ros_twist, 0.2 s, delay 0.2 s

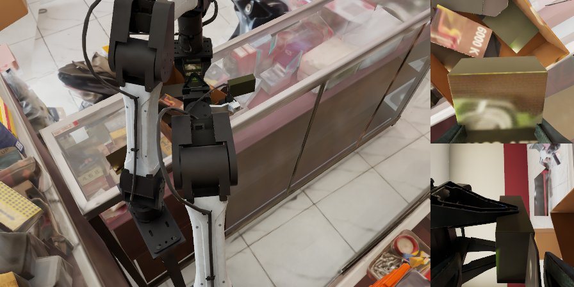R 248 359 301, 44 90 -1, -1 -1 -100, 63. L 268 406 298, -1 -1 -100, 90 -45 0, 46. Camera -33 -198 957, 29 48 -83, 85 -52 0

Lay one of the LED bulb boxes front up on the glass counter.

right_twist: {linear: {x: 0.050, y: -0.263, z: 0.094}, angular: {x: -0.11, y: 0.10, z: -0.38}}
right_gripper: {position: 0.064}
left_twist: {linear: {x: -0.220, y: 0.114, z: 0.003}, angular: {x: -0.03, y: 0.02, z: -0.67}}
left_gripper: {position: 0.041}
